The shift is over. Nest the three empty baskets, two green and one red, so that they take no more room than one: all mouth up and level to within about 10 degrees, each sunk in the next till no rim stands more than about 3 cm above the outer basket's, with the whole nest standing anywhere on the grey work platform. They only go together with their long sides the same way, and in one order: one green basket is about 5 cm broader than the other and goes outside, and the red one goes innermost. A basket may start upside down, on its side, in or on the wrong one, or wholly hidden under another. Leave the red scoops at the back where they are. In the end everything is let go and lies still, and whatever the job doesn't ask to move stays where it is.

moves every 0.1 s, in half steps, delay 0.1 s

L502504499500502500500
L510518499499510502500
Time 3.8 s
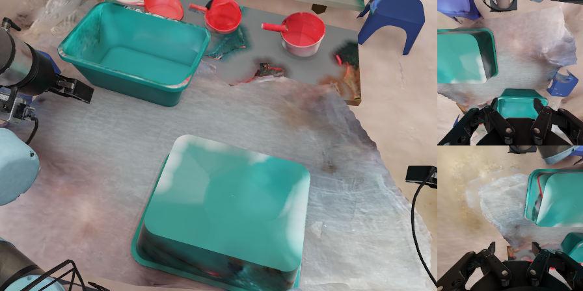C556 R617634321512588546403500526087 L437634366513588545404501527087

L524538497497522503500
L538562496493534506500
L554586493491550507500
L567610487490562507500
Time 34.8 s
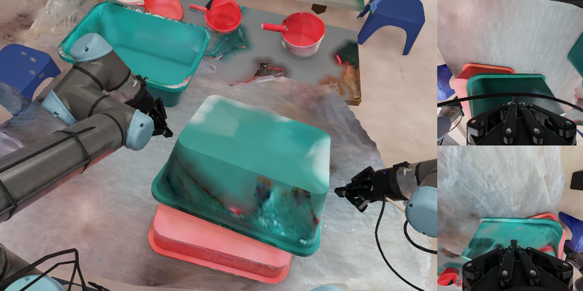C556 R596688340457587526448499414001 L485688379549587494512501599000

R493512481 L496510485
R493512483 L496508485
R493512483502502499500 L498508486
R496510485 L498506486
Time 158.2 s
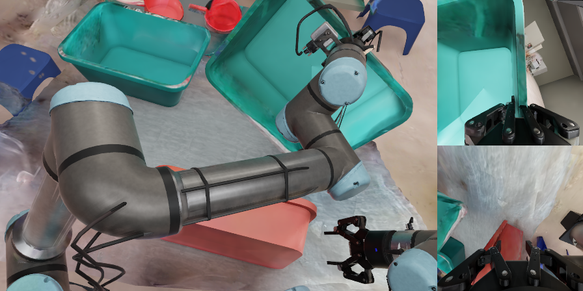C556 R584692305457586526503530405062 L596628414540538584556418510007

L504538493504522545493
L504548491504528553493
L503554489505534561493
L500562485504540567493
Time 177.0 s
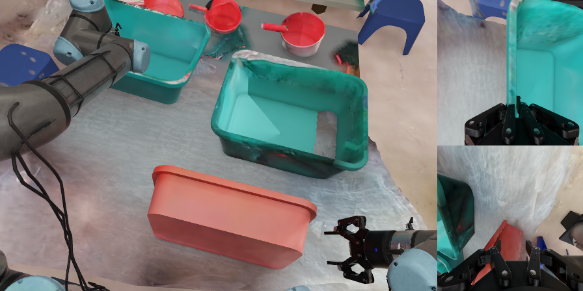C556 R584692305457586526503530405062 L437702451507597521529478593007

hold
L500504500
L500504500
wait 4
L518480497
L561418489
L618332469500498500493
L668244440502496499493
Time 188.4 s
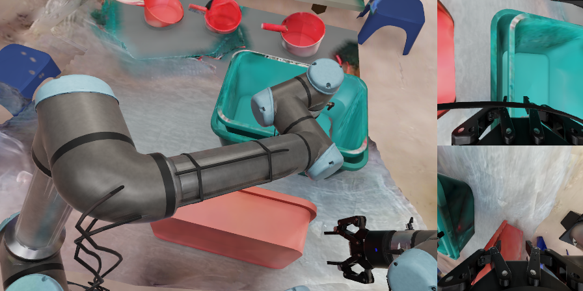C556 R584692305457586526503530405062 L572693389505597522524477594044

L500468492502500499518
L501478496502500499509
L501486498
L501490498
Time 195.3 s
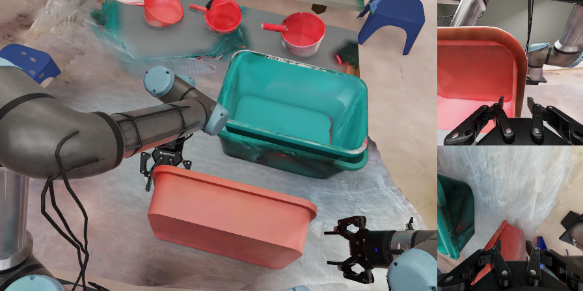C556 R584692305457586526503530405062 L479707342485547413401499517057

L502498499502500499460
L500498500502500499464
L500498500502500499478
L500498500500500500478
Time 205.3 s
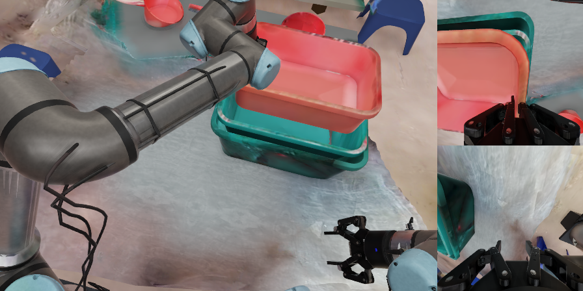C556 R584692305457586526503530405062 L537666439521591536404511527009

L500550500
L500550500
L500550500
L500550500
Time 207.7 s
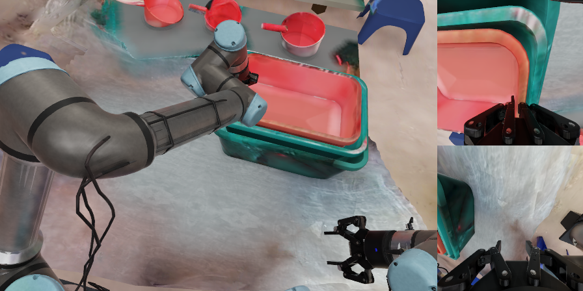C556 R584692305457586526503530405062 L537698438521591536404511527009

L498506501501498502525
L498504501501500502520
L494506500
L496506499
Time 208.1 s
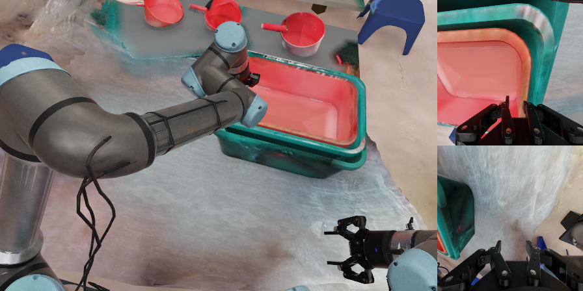C556 R584692305457586526503530405062 L538698438521591536404512527033

L496506499
L496506499
L496504499
L496504499
L496504499
L496504499
L493494496
L490484493
L489474489
L487464485
L487456485
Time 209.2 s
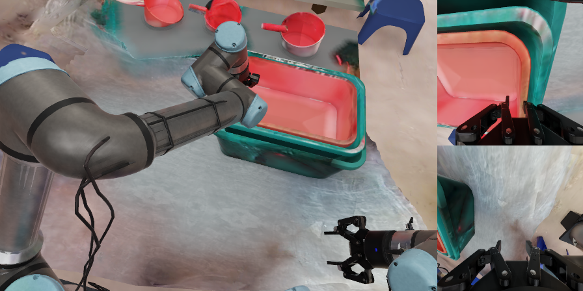C556 R584692305457586526503530405062 L537697438520591536404511527033

L489454482
L489454482
L489454482
L489454482500500500540
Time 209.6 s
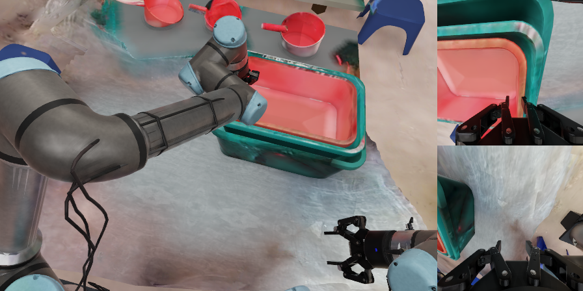C556 R584692305457586526503530405062 L536692436520591536404511527033

L489454482500500500540
L492464486500500500540
L493474490500500500540
L496484495500498500540
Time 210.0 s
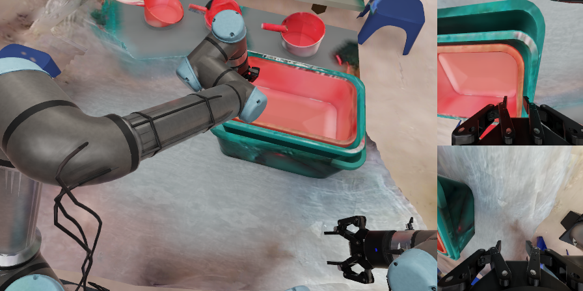C556 R584692305457586526503530405062 L535688434520591536404511527051

L497492497500498500528
L498496499500500500514
L500498500500500500514
L500500500500500500508
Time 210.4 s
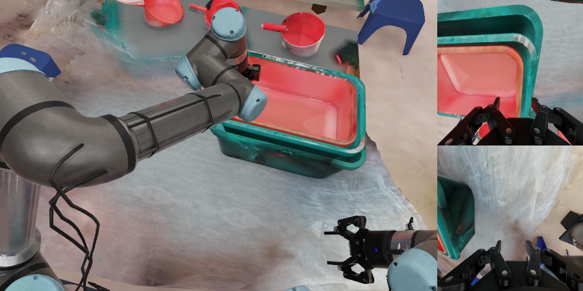C556 R584692305457586526503530405062 L534686433520591536404511526082

hold
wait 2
L462476492
L376424466
L293382436
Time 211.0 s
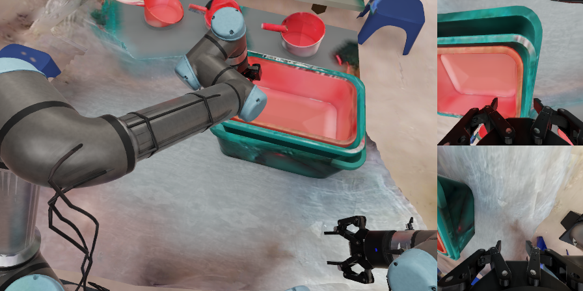C556 R584692305457586526503530405062 L533685433520591536404511526087

L309392439
L315402433
L374436452
L420462466
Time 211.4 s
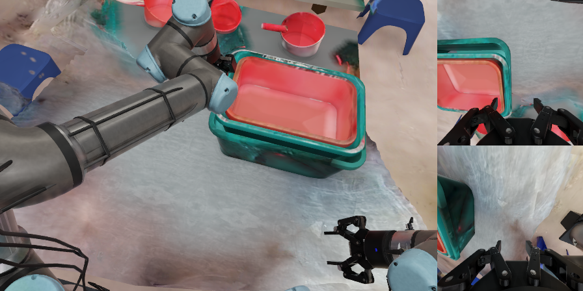C556 R584692305457586526503530405062 L511672426520591536404511526087

L455478481
L476490490
L488496495
L493498498
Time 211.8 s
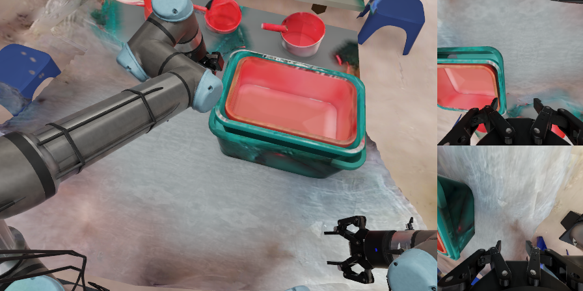C556 R584692305457586526503530405062 L504669423520591536404511526087

hold
hold
hold
hold
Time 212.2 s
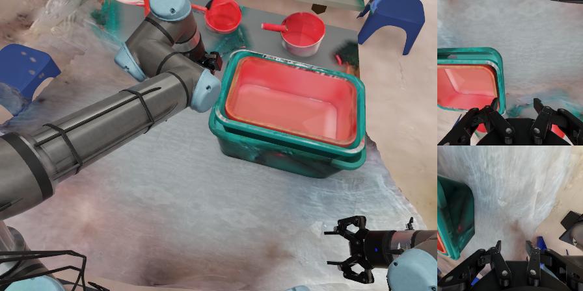C556 R584692305457586526503530405062 L503668423520591536404511526087

hold
hold
hold
hold
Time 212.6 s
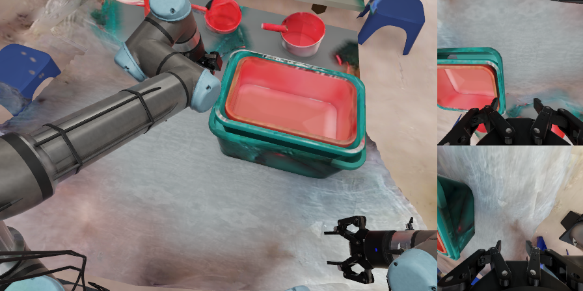C556 R584692305457586526503530405062 L503668423520591536404511526087

hold
hold
hold
hold
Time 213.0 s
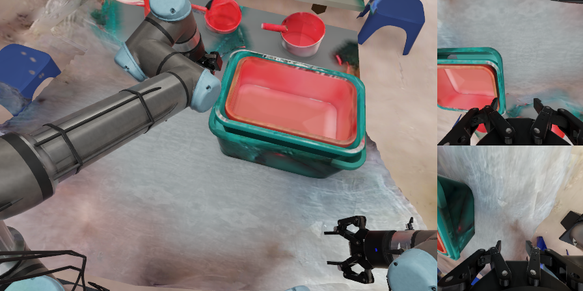C556 R584692305457586526503530405062 L503668423520591536404511526087

hold
hold
hold
hold
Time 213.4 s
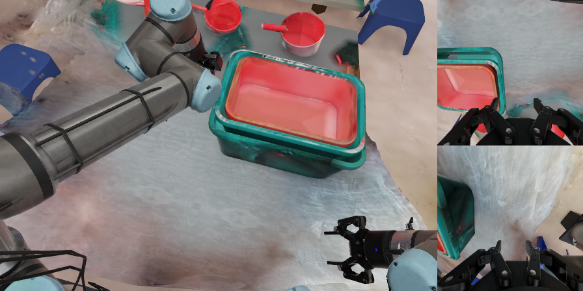C556 R584692305457586526503530405062 L503669423520591536404511526087

done
